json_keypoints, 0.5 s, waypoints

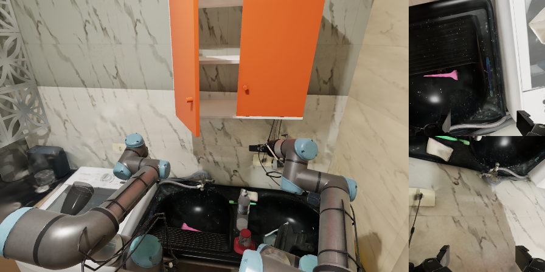R 396 -112 522, 79 44 -42, -42 90 14, 88. L 356 424 312, 38 0 -93, 19 98 8, 88. Camera -545 1 996, 90 14 -41, 15 -99 0
{"right": {"points": [300.3, -164.6, 572.5, 418.0, -160.6, 514.1, 373.1, -64.0, 529.3]}, "left": {"points": [310.3, 423.4, 423.1, 366.0, 476.5, 316.4, 345.1, 371.3, 307.4]}}

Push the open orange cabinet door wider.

{"right": {"points": [282.2, -54.3, 652.5, 397.8, 8.3, 651.6, 312.7, 73.2, 662.6]}, "left": {"points": [307.2, 459.1, 407.4, 362.9, 511.3, 300.4, 326.8, 410.9, 286.6]}}
